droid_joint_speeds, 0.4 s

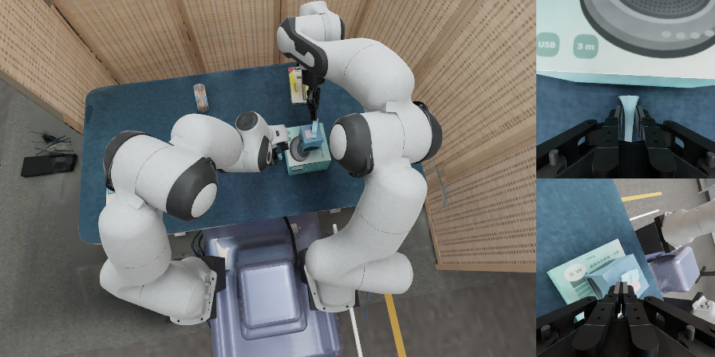R joints -14 33 21 -87 -8 76 75, 505 -229 220, -67 -4 -74, -70 37 62, 1. L joints -22 28 -15 -132 -27 169 29, 440 -92 33, 3 -28 -96, -99 -11 0, 17. Camera 20 -35 1074, 30 -2 -95, -8 -100 -1

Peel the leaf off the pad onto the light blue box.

[0.00, 0.00, 0.00, 0.00, 0.00, 0.00, 0.00, 1.00, 0.00, 0.00, 0.00, -0.01, 0.00, 0.00, -0.01, 1.00]
